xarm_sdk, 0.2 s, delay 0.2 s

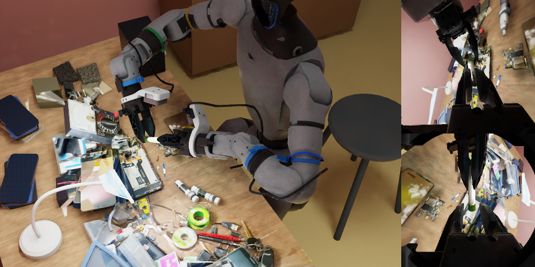R 287 -59 101, 0 73 -68, 78 43 46, 30. L 260 -25 111, 60 -72 -35, -63 -15 -76, 9. Camera 503 693 983, -28 -60 -75, -91 42 1
right.set_servo_cartesian([286.6, -59.2, 101.4, 146.2, -34.6, 139.9])
right.set_gripper_position(308)
left.set_servo_cartesian([259.8, -25.5, 110.5, -114.7, -33.4, -126.4])
left.set_gripper_position(89)

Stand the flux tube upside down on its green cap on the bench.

right.set_servo_cartesian([289.5, -64.0, 99.7, 147.1, -34.2, 138.3])
right.set_gripper_position(329)
left.set_servo_cartesian([259.9, -25.5, 110.6, -114.7, -33.3, -126.3])
left.set_gripper_position(0)
